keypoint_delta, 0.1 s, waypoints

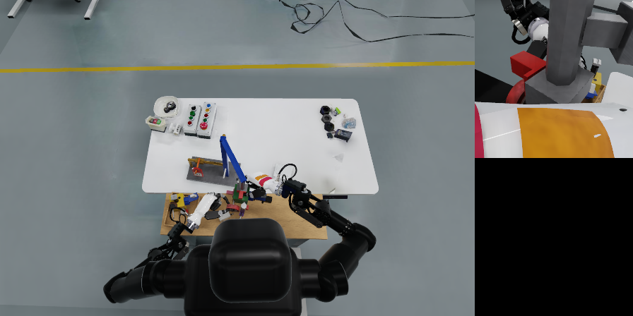R 13 1016 346, -85 37 -38, -45 -13 89, 20, tips -70 114 181, -80 164 200, -69 120 144, -87 119 134, -108 124 126. L -42 1052 291, 99 8 -7, 7 -2 100, 17, tips -1 144 169, 5 187 182, 17 144 132, 32 153 122, 53 161 116. Camera 1237, 0 90 44, 100 1 0

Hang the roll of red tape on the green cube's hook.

R501500500492498515506502487t500500500i500500500 L500506505498501484501500518
